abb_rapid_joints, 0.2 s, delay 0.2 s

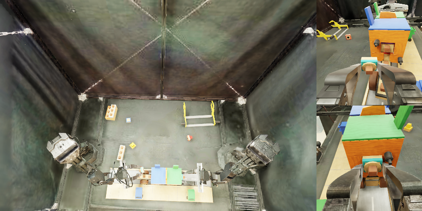R joints 45 -1 67 -127 60 160, -125 -133 113, 1 97 -25, 100 -1 2, 31. L joints -45 4 59 109 62 -148, -94 114 108, 26 -93 -27, -97 -24 -10, 30. Camera -224 7 1240, 44 1 -90, 3 -100 0
T_ROB_R: MoveAbsJ [44.9,-0.9,67.0,-126.8,60.3,160.0], vmax, fine, tool0;
T_ROB_R: g_MoveTo 30.5;
T_ROB_L: MoveAbsJ [-45.2,3.7,59.2,109.4,62.3,-147.9], vmax, fine, tool0;
T_ROB_L: g_MoveTo 30.3;

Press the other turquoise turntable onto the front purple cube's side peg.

T_ROB_R: g_MoveTo 0.0;
T_ROB_L: MoveAbsJ [-47.9,6.6,59.3,116.5,63.7,-157.4], vmax, fine, tool0;
T_ROB_L: g_MoveTo 0.0;
